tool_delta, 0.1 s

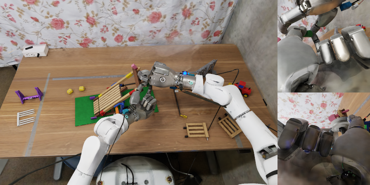R 36 661 558, -44 43 79, 80 58 12, 42, tips -48 -139 241, -47 -194 242, -19 -147 138, 2 -149 134, 22 -157 126. L 42 665 501, 43 -52 74, 72 69 7, 12, tips -67 158 223, -68 179 224, -35 155 127, -17 158 124, 2 165 116. Camera 896, 0 83 56, 100 0 0

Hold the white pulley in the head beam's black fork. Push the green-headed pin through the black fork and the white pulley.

R500500500500500500458t500500500i500500500m500500500r500500500l500500500 L497499500500500500488t500500500i500500500
